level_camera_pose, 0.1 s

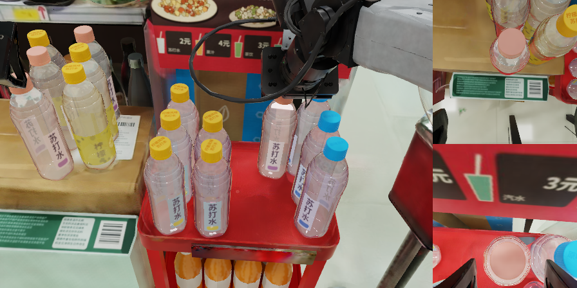R 117 335 481, 2 74 67, 100 -2 -1, 52. L -282 245 362, 0 88 47, 100 -1 2, 98. Camera 551, 1 70 72, 100 -1 0
R529584370502574567600498499052 L430561340500588547600499502098

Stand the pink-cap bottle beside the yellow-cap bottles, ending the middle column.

R528586372499572569600500502053
